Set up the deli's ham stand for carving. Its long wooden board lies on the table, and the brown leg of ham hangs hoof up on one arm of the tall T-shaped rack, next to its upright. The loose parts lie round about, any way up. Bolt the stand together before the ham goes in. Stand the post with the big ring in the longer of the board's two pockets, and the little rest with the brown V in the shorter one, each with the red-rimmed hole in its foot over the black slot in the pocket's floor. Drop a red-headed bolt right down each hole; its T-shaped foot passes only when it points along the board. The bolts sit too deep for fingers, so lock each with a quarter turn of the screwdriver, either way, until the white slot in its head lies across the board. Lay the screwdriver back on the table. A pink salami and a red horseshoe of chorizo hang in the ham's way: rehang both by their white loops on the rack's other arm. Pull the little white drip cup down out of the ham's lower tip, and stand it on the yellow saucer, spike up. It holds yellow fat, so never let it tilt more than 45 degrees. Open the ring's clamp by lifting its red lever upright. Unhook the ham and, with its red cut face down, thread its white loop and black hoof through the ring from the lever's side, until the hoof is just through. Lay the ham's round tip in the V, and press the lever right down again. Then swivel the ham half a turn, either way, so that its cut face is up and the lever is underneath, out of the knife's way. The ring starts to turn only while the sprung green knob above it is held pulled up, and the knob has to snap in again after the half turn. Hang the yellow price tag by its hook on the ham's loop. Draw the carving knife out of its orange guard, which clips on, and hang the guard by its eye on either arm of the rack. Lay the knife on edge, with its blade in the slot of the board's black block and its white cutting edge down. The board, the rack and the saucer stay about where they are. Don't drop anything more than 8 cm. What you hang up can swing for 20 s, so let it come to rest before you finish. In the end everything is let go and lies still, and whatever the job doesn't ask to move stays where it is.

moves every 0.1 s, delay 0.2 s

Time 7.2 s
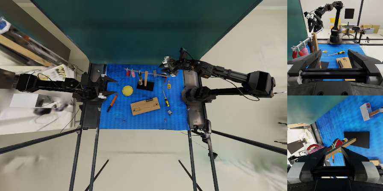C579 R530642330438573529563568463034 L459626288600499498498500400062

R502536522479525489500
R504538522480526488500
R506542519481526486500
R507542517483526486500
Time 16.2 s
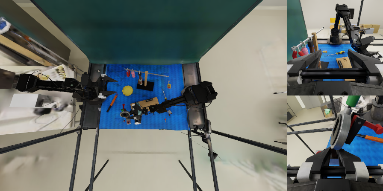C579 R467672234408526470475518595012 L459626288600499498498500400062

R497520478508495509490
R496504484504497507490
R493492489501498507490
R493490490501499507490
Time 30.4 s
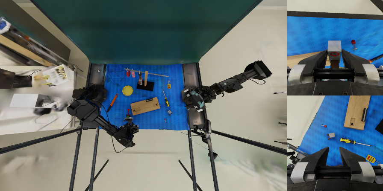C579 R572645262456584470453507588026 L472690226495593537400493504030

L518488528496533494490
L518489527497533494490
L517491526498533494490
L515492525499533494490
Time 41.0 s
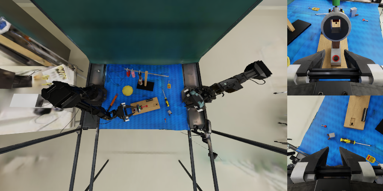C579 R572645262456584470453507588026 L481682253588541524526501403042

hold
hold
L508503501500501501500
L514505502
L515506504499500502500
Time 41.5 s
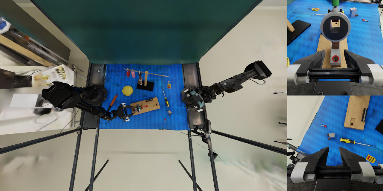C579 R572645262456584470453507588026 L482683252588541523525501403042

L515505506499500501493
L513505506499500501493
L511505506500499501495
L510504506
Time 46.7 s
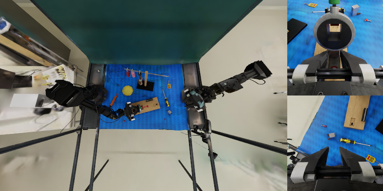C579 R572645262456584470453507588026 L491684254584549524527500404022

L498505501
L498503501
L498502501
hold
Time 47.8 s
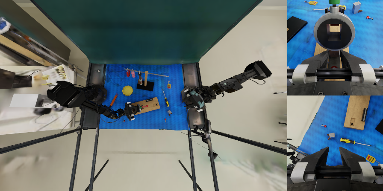C579 R572645262456584470453507588026 L490686255583550524527501404022

L500504499
L500502499
hold
hold
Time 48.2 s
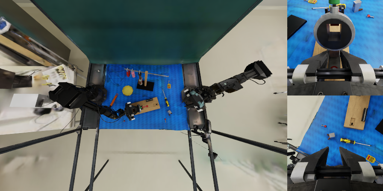C579 R572645262456584470453507588026 L490688255583550524527501404022

L500501500500500500514
L500500499500500500514
L500501499500500500511
hold
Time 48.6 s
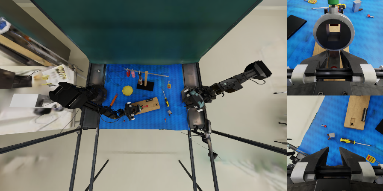C579 R572645262456584470453507588026 L490688255583550524527501404033

hold
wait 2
L492496497
L486491496
L484489494
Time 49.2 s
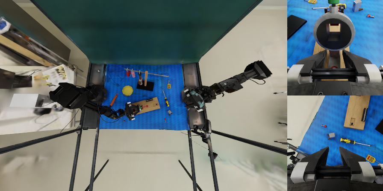C579 R572645262456584470453507588026 L490688255583550525528501404034

L486488494
L489490497
L490491498
L491492498
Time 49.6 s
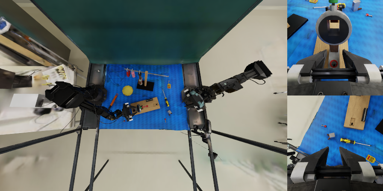C579 R572645262456584470453507588026 L485686253583550525528501404034

L491493497
L491493498
L492493498
L494495499
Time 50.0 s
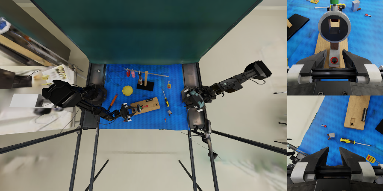C579 R572645262456584470453507588026 L482684253583550525528501404034

L497496499
L498497500
L499497500
L498498500
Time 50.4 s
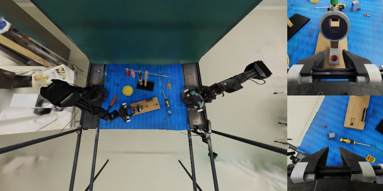C579 R572645262456584470453507588026 L481683252583550525528501404034

L499497500
L499498500
hold
hold
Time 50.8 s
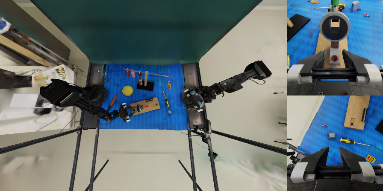C579 R572645262456584470453507588026 L481683252583550525528501404034

hold
hold
R497505497506493500518
R493511495511485500518
R490517491517476499510
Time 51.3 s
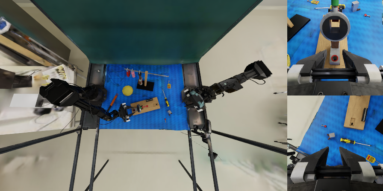C579 R572646262456585471452505588033 L481683252583550525528501404034

R487519490519473499500
R487521487520470499500
R488521487519469499500
R489521487518468499500
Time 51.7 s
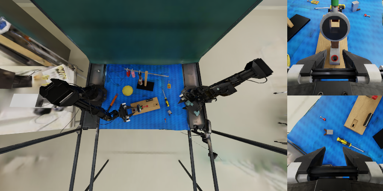C579 R569653259467592479426488566043 L481683252583550524528501404034

R490522487517468498500
R491522487517469498500
R492523487516468498500
R494523486516467497500
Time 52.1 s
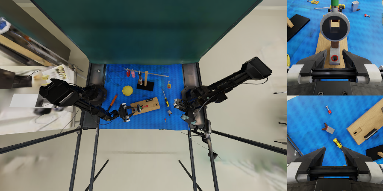C579 R566663255477597489406480528043 L481683252583550524528501404034

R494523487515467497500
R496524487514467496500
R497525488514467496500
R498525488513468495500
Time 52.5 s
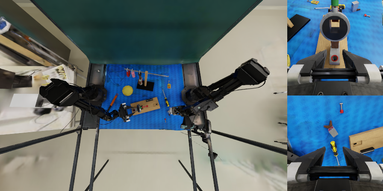C579 R564673251485599501403485482043 L481683252583550524528501404034

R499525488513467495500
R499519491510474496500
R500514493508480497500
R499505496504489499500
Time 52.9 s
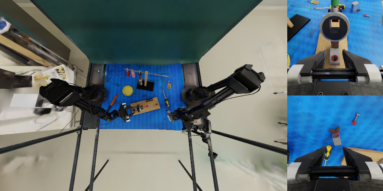C579 R564683247490599512417498445043 L481683252583550524528501404034

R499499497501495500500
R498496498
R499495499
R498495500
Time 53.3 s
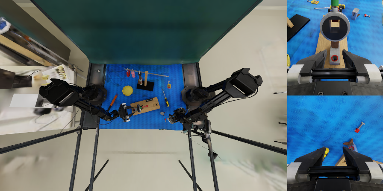C579 R564685247490598515422502438043 L481683252583550524528501404034

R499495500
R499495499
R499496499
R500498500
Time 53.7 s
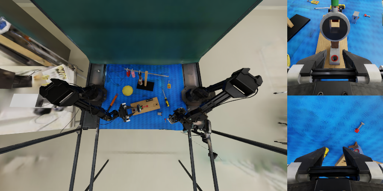C579 R563685246490598515422501437043 L481683252583550524528501404034

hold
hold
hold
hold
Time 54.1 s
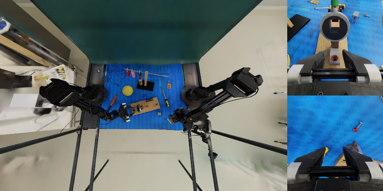C579 R563684246489598514422501437043 L481683252583550524528501404034

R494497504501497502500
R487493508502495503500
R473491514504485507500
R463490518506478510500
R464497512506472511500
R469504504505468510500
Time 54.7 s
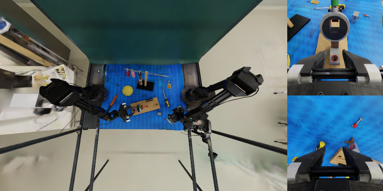C579 R556681249480597516435499424043 L481683252583550524528501404034

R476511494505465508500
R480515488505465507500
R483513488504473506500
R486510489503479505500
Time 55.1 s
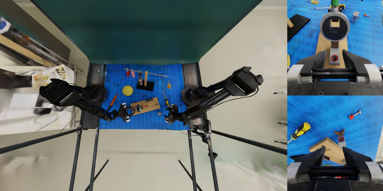C579 R545682246462592508474497404043 L481683252583550524528501404034

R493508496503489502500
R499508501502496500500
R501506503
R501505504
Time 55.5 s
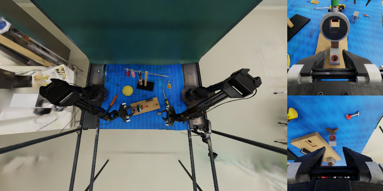C579 R542683243457590503491499400043 L481683252583550524528501404034

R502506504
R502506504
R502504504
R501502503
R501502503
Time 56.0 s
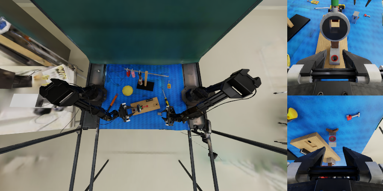C579 R542684243457590503492499400043 L481683252583550524528501404034

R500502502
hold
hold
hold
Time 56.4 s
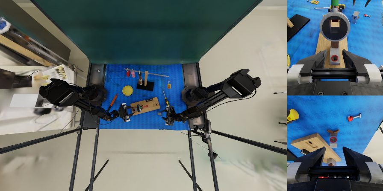C579 R542684243458591503491500400043 L481683252583550524528501404034

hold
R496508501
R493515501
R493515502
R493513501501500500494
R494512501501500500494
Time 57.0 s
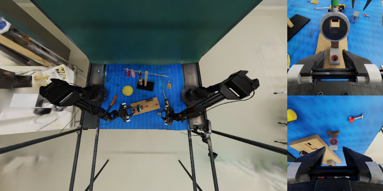C579 R540688244458591503492500400043 L481683252583550524528501404034

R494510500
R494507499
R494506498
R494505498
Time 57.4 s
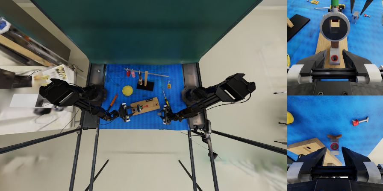C579 R539693244458591505492501400038 L481683252583550524528501404034

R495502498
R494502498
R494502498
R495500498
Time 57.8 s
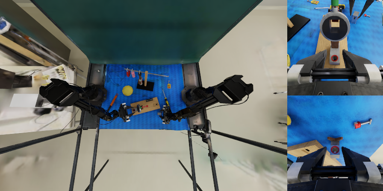C579 R538695245459591505492502400038 L481683252583550524528501404034

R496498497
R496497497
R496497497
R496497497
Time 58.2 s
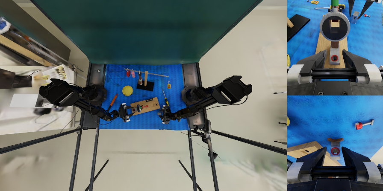C579 R538696245459591505492502400038 L481683252583550524528501404034

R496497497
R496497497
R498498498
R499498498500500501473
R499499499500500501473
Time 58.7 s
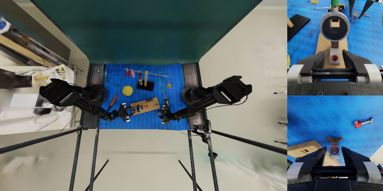C579 R537696244458591504491501400038 L481683252583550524528501404034

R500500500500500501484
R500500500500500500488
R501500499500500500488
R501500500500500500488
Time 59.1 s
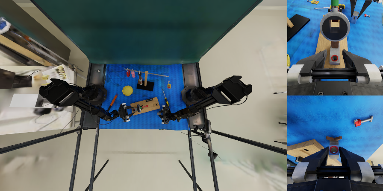C579 R537695244457590505491501400023 L481683252583550524528501404034

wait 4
R501489500
R500477499498501500490
R497472498489509502490
R492472498479517504490
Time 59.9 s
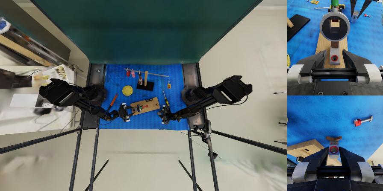C579 R538693245458591505491501400023 L481683252583550524528501404034

R490482499473522505490
R491492503472525504490
R493498503472525503490
R494499503472524502490
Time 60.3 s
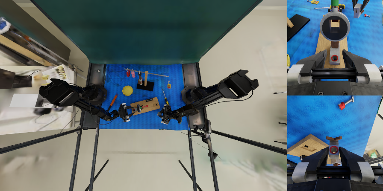C579 R535686244453588490468473409023 L481683252583550524528501404034

R493497504472524502490
R493497505472525501490
R494497507472525500490
R494496507472525500490
